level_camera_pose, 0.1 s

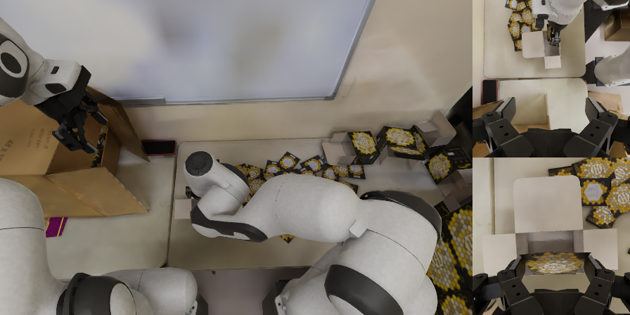R -92 889 419, -1 98 19, 100 0 5, 71. L -336 536 416, 30 96 0, 2 -1 -100, 85. Camera 1097, 1 84 55, 100 -1 0
R477722355499598519600500505071 L416634354530596500502499400085

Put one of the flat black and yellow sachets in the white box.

R476723354498598522600500509057 L416634354530596500501499400085
